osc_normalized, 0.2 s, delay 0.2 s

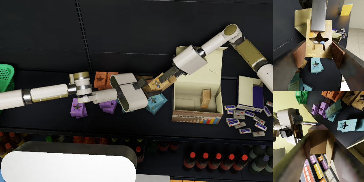R 567 -159 242, -30 74 -61, 38 -49 -78, 30. L 547 -123 224, 49 -78 -39, -87 -49 -11, 49. Camera -61 -82 1083, 56 3 -83, 5 -100 0

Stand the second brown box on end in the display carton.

[-0.003, -0.004, 0.002, 0.005, 0.001, 0.000, 0.35, -0.004, -0.005, 0.002, -0.005, 0.006, -0.007, -0.55]
